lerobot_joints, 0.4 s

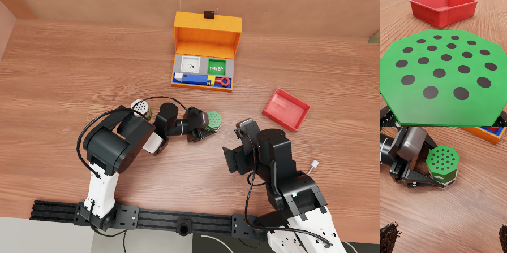R joints 23 48 40 -41 -5 -6, 229 -140 165, 57 32 -76, 50 -87 0, 86. L joints -29 127 43 62 44 15, 331 -68 28, 25 -93 -27, -97 -26 0, 60. Camera 56 -8 814, 32 2 -95, 7 -100 1
{"right_j1.pos": 22.9, "right_j2.pos": 48.3, "right_j3.pos": 40.1, "right_j4.pos": -41.1, "right_j5.pos": -5.3, "right_j6.pos": -5.9, "right_grip.pos": 91, "left_j1.pos": -29.0, "left_j2.pos": 127.4, "left_j3.pos": 42.6, "left_j4.pos": 62.1, "left_j5.pos": 43.9, "left_j6.pos": 14.7, "left_grip.pos": 64}

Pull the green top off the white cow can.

{"right_j1.pos": 17.9, "right_j2.pos": 61.2, "right_j3.pos": 50.3, "right_j4.pos": -48.0, "right_j5.pos": -13.6, "right_j6.pos": -25.5, "right_grip.pos": 91, "left_j1.pos": -29.1, "left_j2.pos": 127.2, "left_j3.pos": 42.2, "left_j4.pos": 62.0, "left_j5.pos": 43.3, "left_j6.pos": 14.9, "left_grip.pos": 57}
